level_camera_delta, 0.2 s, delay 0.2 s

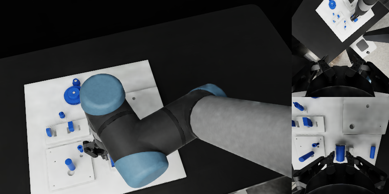R -72 714 258, 0 100 0, 97 0 25, 41. L -285 433 96, -2 100 0, 90 2 -44, 85. Camera 757, 1 86 51, 100 -1 0

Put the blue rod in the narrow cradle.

R500476500500500500500 L500500500500500500501
